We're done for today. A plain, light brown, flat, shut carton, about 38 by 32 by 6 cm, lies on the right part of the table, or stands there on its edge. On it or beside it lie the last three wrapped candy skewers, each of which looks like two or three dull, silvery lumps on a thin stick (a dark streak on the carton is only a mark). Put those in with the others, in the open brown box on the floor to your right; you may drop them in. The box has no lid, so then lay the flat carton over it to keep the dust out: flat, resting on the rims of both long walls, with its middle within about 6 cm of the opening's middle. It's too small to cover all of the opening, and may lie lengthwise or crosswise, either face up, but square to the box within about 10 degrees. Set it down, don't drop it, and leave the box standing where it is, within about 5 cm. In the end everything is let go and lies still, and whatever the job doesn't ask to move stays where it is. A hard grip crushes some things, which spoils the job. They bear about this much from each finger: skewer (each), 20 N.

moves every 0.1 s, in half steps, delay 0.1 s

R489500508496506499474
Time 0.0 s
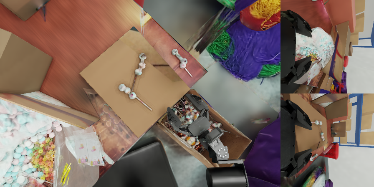C585 R550679255444528578582500558083e588658120 L378645159504556583600498497082e424655071

R479500517492514499474
R456494528490520499477e507514533
R444494536486526496488e504526557
R428492540482530495500
R421486547482534497500
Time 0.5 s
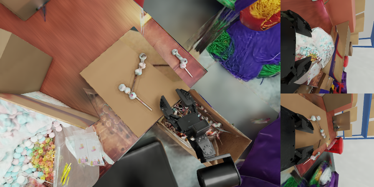C585 R543681262463539584592502540057e586663129 L378645159504556583600498497082e424655071

R414480552482534497500e386562631
R415480555482534497500e373542637
R417484555482534497500
R418490553480534497500
R436498549480534495500e448486624
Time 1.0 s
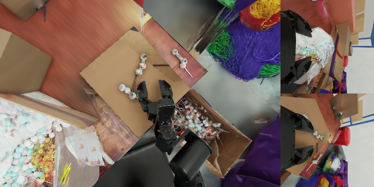C585 R524680274495556583600503504057e559674160 L378645159504556583600498497082e424655071

R437498546482532495500e454478613
R454500536486522496500e464480580
R467500521492510499500
R489500508496506499500
R493498503e503498508
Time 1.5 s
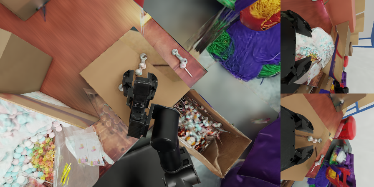C585 R515680281510564576599500487057e551671177 L378645159504556583600498497082e424655071

Re509500505
hold
hold
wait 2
R503506508
R508514517
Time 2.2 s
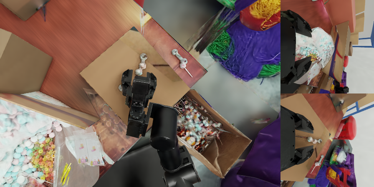C585 R515680282510564576599500487057e552670179 L378645159504556583600498497082e424655071

R514524530500502500500
R515532536500504500500e543492526
R511536534e547490527
R508540527
R503534519
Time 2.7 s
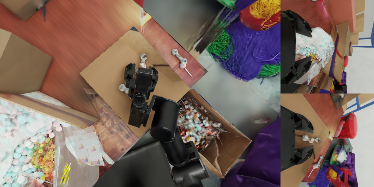C585 R517687289511564576599501485057e559669183 L378645159504556583600498497082e424655071

R504530515
R503520510500500498495e524492514
R501514506500500498495e528492516
R501506504500500498494
R498502500500500500494
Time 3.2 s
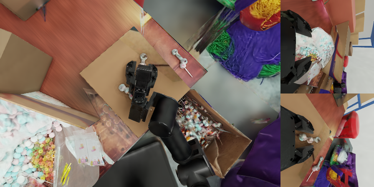C585 R518692292512564576599500485052e563668185 L378645159504556583600498497082e424655071

R500500500500500500494
R500500500500500500494
R500500500500500500494
R500500500500500500494
R500500500500500500494
